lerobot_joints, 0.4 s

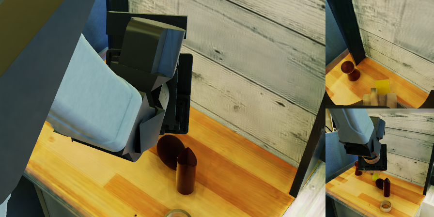R joints 16 103 41 25 -14 -11, 385 144 76, 67 45 -59, 55 -83 0, 54. Camera 28 -160 627, 51 41 -76, 62 -78 0
{"j1.pos": 15.8, "j2.pos": 103.0, "j3.pos": 40.6, "j4.pos": 24.5, "j5.pos": -14.2, "j6.pos": -10.7, "grip.pos": 73}

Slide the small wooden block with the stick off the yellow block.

{"j1.pos": 19.0, "j2.pos": 93.0, "j3.pos": 22.3, "j4.pos": 36.5, "j5.pos": -5.5, "j6.pos": -3.5, "grip.pos": 65}
